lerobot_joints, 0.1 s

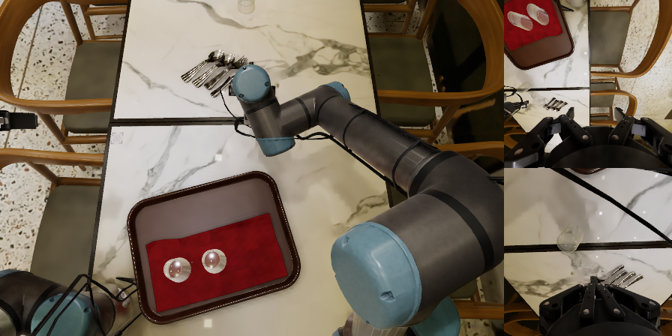R joints 116 -66 101 -151 -103 25, 593 -15 133, 48 -2 -88, 3 100 0, 0. L joints 72 -126 113 -102 -82 -15, 369 445 406, 45 1 -89, 1 100 2, 87. Camera 74 -1 974, 32 -1 -95, -2 -100 1
{"right_j1.pos": 116.0, "right_j2.pos": -65.7, "right_j3.pos": 101.3, "right_j4.pos": -151.2, "right_j5.pos": -103.1, "right_j6.pos": 24.9, "right_grip.pos": 1, "left_j1.pos": 72.1, "left_j2.pos": -126.2, "left_j3.pos": 112.5, "left_j4.pos": -101.8, "left_j5.pos": -81.7, "left_j6.pos": -14.9, "left_grip.pos": 100}

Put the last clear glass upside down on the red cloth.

{"right_j1.pos": 116.0, "right_j2.pos": -67.0, "right_j3.pos": 103.1, "right_j4.pos": -151.7, "right_j5.pos": -103.1, "right_j6.pos": 24.9, "right_grip.pos": 46, "left_j1.pos": 72.1, "left_j2.pos": -126.2, "left_j3.pos": 112.5, "left_j4.pos": -101.8, "left_j5.pos": -81.7, "left_j6.pos": -14.9, "left_grip.pos": 100}
